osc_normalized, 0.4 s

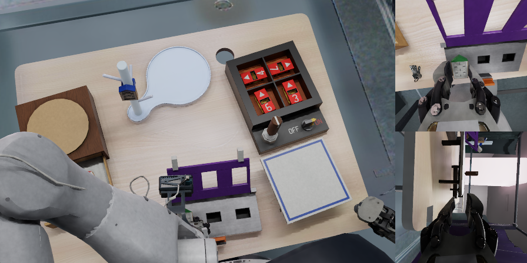R 202 -349 63, 73 68 -7, 5 5 100, 23. L 250 41 73, 40 -5 -92, -14 -99 -1, 36. Camera 128 39 1029, 32 -7 -95, -21 -98 0

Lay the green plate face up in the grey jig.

[0.000, 0.000, 0.000, 0.000, 0.000, 0.000, 0.62, 0.017, 0.007, -0.041, 0.000, 0.000, 0.000, 1.00]
